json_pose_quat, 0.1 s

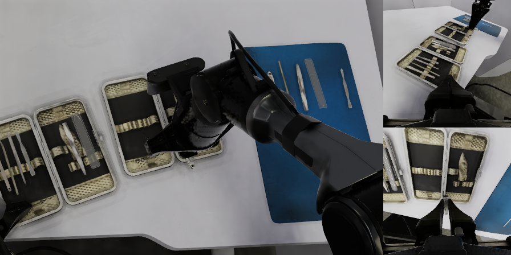R 259 -203 48, 1 0 -100, 36 -93 0, 10. L 172 29 18, 49 -63 -60, -73 -68 11, 0. Camera 2 -13 851, 32 -23 -92, -6 -97 22
{"right": {"position": [0.259, -0.203, 0.048], "rotation": [0.000, 0.983, 0.183, 0.003], "gripper": 0.010}, "left": {"position": [0.172, 0.029, 0.018], "rotation": [0.224, 0.830, -0.333, 0.386], "gripper": 0.000}}

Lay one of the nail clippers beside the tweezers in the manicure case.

{"right": {"position": [0.253, -0.158, 0.053], "rotation": [-0.003, 0.985, 0.173, 0.006], "gripper": 0.000}, "left": {"position": [0.169, 0.034, 0.009], "rotation": [0.213, 0.839, -0.336, 0.370]}}
